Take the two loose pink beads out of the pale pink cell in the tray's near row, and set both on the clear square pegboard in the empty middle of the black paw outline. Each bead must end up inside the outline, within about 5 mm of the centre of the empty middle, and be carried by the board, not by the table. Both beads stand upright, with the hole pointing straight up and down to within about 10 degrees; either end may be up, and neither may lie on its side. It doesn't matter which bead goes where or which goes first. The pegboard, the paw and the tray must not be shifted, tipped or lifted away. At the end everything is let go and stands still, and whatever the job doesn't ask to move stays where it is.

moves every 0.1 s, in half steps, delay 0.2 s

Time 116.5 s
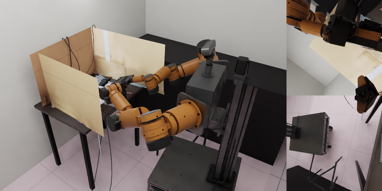C534 R458798680514594470537467413150e559752710 L437768682539467586505594534151e479748551 E500517

R502500495 B482502502
B488501502
B494500501
hold
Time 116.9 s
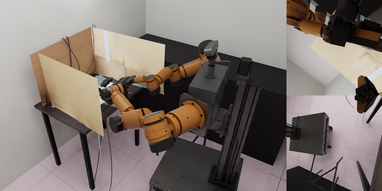C534 R461798677514594470536467413150e562752707 L440768679538467586505594534151e482748549 E500517

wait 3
B496504500
B493508500
B491512501
B489515501
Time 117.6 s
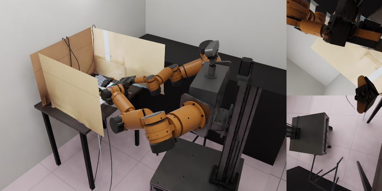C534 R462798676514594470536467413150e562752706 L441768678538467586505594534151e483748548 E500517

B489517500
B489518500
B489518500
B489518500
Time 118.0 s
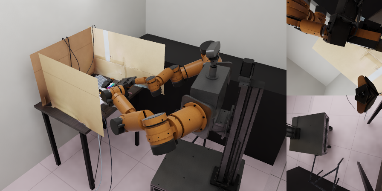C534 R463798673514594470536467413150e563752704 L442768675538467586505594534151e484748545 E500517

B489518500
B489518500
B489518500
B489519500
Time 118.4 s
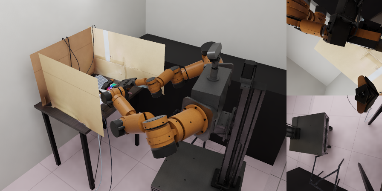C534 R464798667514594470536467413150e564752698 L442768670538467586505594534151e485748539 E500517

B489519500
B489519500
B491514500
B494510500
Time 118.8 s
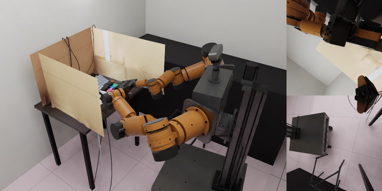C534 R464798663514594470536467413150e564752694 L443768666538467586505594534151e485748535 E500517

B496506500
hold
hold
hold
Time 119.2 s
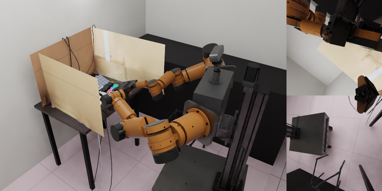C534 R465798660514594470536467413150e565752691 L443768662538467586505594534151e486748532 E500517

hold
R498500501501498502500
R496502502
R497504504499500503500
R497502504
R497502504500502504500
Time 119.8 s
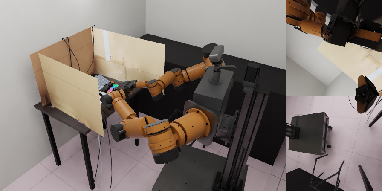C534 R464798660513594470537467413150e565752691 L443768662538467586505594534151e486748532 E500517

R496502502
R496502502501500502500
R495500503500500504500
R496502502
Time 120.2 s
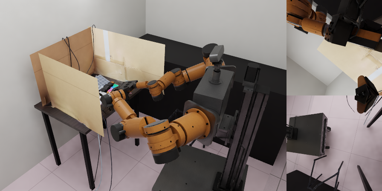C534 R464798661511595470537468413150e566753692 L443768662538467586505594534151e486748532 E500517

R497504504502500504500
R497502504e508514498
R497502504499500503500
R496504502497500504500
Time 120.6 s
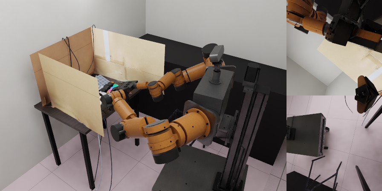C534 R463799661508595470538469413150e566754692 L443768662538467586505594534151e486748532 E500517

R497502504502500504500
R496502502
R498502501499500503500
R498500501
